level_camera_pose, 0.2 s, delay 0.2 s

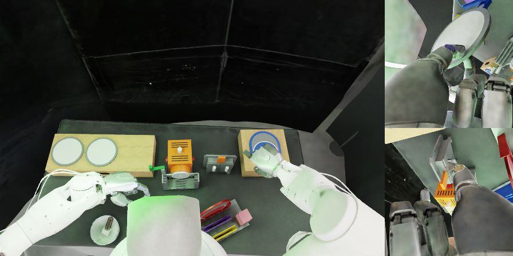R 252 979 391, -2 92 38, 47 35 -81, 48, tips -52 -67 200, -50 -126 200, -26 -78 97, -6 -80 91, 13 -87 80. L -156 1017 245, 54 76 -36, 55 0 84, 4, tips -39 89 189, -40 100 189, -25 78 97, -4 81 92, 15 85 82. Camera 1220, 2 88 48, 100 -2 0
R563745348498592538547535419048t500500500i500500500m500500500r500500500l500500500 L461754311554576464555500584004t500500500i500500500m500500500r500500500l500500500

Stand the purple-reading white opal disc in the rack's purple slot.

R552723372504581558559545433047 L461754311554576464555500584000
